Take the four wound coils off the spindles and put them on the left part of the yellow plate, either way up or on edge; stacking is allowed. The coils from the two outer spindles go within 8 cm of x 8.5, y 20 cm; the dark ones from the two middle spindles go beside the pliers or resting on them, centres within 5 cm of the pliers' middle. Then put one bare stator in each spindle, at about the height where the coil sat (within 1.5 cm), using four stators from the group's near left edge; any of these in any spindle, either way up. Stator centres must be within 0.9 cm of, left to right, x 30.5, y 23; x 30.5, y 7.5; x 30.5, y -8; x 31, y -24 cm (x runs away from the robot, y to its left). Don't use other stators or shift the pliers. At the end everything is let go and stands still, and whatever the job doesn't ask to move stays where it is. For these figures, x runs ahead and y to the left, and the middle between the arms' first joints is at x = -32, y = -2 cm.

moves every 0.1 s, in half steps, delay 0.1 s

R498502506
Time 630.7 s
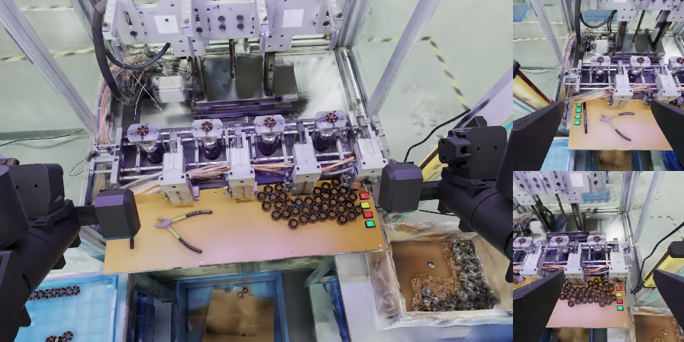C563 R566605307489562578599503511085 L443610298492564577599500510086

R497506524
R493512548496500499500
R490520572494498498500
R487536592494498498500
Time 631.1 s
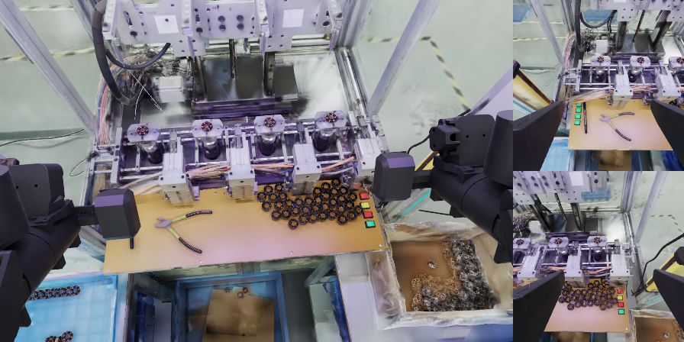C563 R565608315489564576599503512085 L443610298492564576599500510086

R483548605494498498500
R481564615492498500500
R480578619492498500500
R478594616492498498500
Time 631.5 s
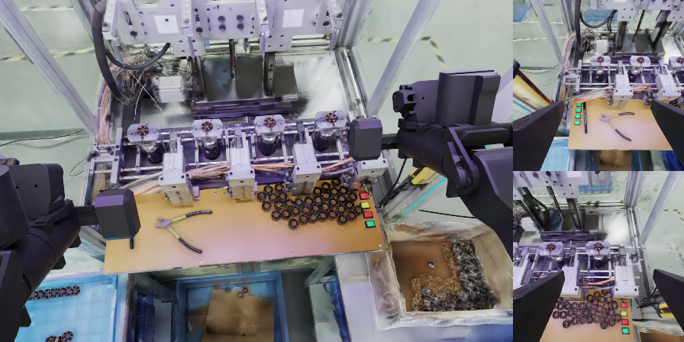C563 R561621337489568572599503513085 L443610298492564576599500510086

R476606610492498498500
R477610599492500498500
R480610586492500498500
R483604570494498498500
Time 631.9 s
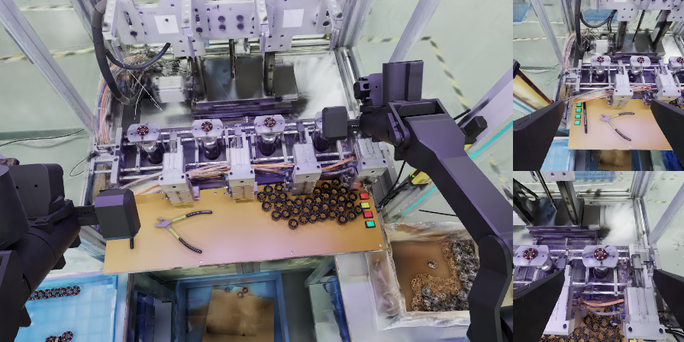C563 R556647358489573567599502514085 L443610298492564576599500510086

R487590555496498499500
R489570540496500499500
R494538523
R497512510
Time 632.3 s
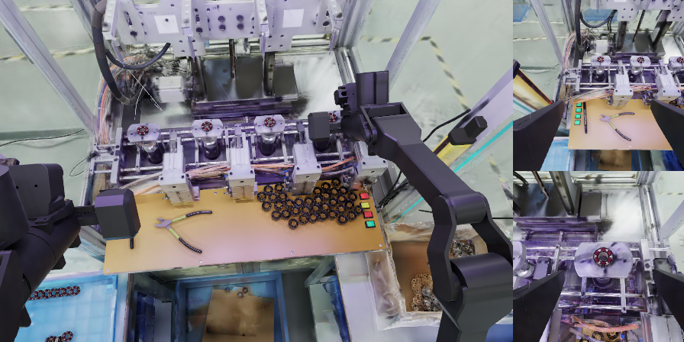C563 R554660364489576565599502515085 L443610298492564576599500510086

hold
hold
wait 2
R498494508500500500494
R492492514500500500494
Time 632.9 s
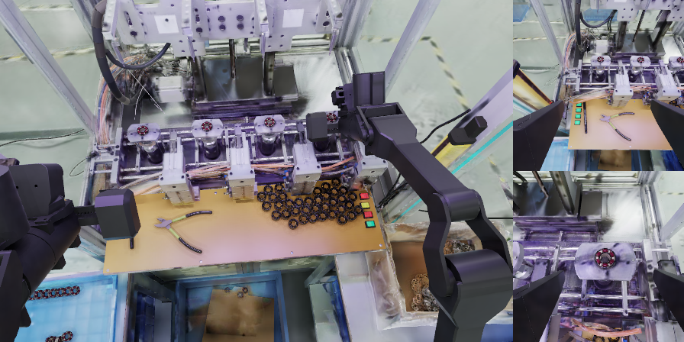C563 R554659365489575565599502514082 L443610298492564576599500510086

R492498521502500501488
R494510523502500501488
R497518524500500500488
R498520522500500500488
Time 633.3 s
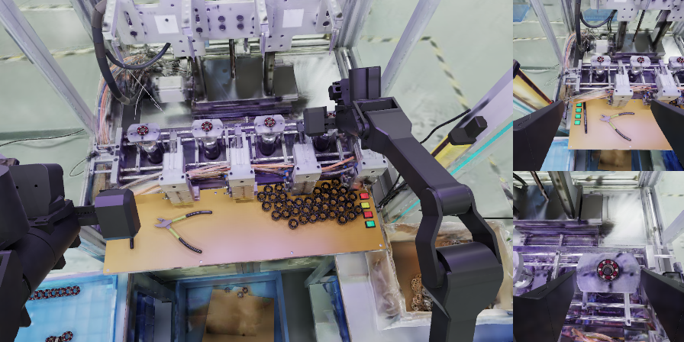C563 R552661370489575566599502514058 L443610298492564576599500510086

R498514516500500500488
R499512510500500500488
R500514508500500500492
R501514504500500500494
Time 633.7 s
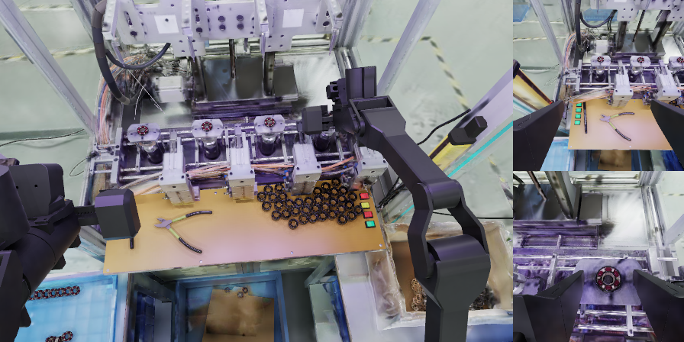C563 R552664372489575565599502514035 L443610298492564576599500510086

R499510502
R500506500500500500488
R498502499500500500494
R498502499500500500488
